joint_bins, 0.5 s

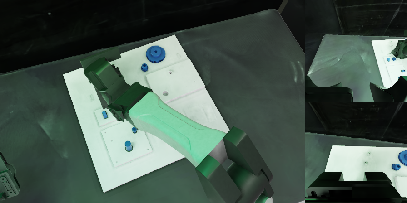R joints 28 133 107 -19 12 15, 530 1 45, 71 13 -69, 15 -99 -4, 10. L joints 1 72 72 -41 0 0, 340 254 222, 76 1 -65, 1 -100 0, 73. Camera 157 -8 767, 40 -13 -91, -31 -95 0

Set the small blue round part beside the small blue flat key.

128 128 128 128 128 128 0 128 128 128 128 128 128 252
